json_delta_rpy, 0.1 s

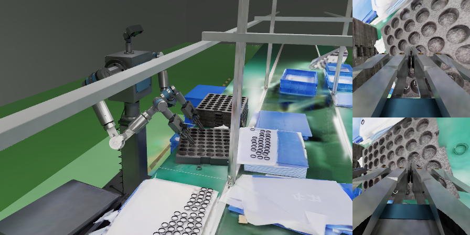R 436 -58 106, 47 39 -79, 5 -91 -42, 1. L 429 182 110, 44 35 -83, -12 -89 -44, 1. Camera 930 -1745 909, -31 89 -34, 94 33 0

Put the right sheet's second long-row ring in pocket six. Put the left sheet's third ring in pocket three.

{"right": {"position": {"x": -4.3, "y": 15.7, "z": -4.0}, "rotation": {"roll": 0.6, "pitch": -0.1, "yaw": 0.2}, "grip": 0.00}, "left": {"position": {"x": -10.7, "y": -3.8, "z": -4.8}, "rotation": {"roll": 0.6, "pitch": 0.2, "yaw": 0.1}, "grip": 0.00}}
